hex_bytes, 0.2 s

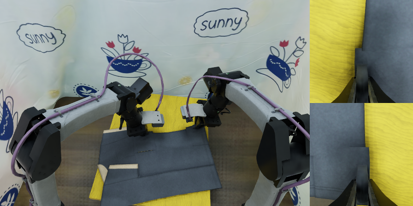R 165 669 402, -30 95 -4, -13 0 99, 12. L -47 686 380, 25 97 1, 15 -3 -99, 11. Camera 807, 0 80 60, 100 0 0

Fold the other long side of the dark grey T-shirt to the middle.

7B67D17047A87FB951FFF8DD71174F7957FE941FFF
